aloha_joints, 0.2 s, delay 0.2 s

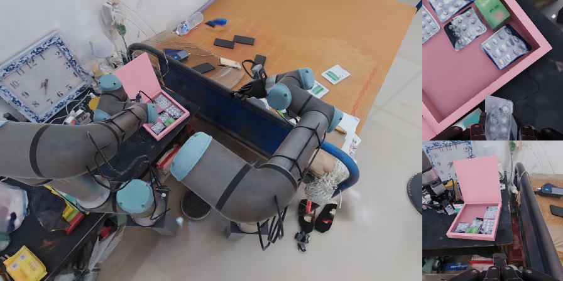R joints 55 -106 122 -89 -42 81, 438 -120 267, 26 72 -65, 86 -47 -18, 1. L joints 90 -91 134 -135 -91 -101, 388 351 63, 3 -1 -100, -98 -20 -3, 36. Camera -196 -50 1042, 47 1 -88, 6 -100 2
[1.570, -1.591, 2.341, -2.358, -1.580, -1.766, 0.41, 0.961, -1.848, 2.131, -1.555, -0.738, 1.417, 0.01]

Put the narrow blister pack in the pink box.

[1.474, -1.402, 2.145, -2.404, -1.626, -1.118, 0.00, 0.961, -1.848, 2.131, -1.555, -0.738, 1.417, 0.00]
